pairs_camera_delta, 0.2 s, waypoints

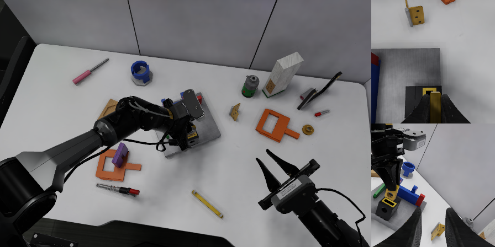R 176 79 619, -52 -69 50, 73 -66 -16, 21. L 13 13 780, 49 16 86, 35 86 -37, 10. Camera 870, 0 -38 -92

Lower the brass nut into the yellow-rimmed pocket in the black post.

R: position x=+1 y=+0 z=+1 rotation rx=-0.2 ry=+0.1 rz=+0.2 grip=-1 | L: position x=-1 y=-4 z=+9 rotation rx=+0.1 ry=-0.4 rz=-0.6 grip=-10
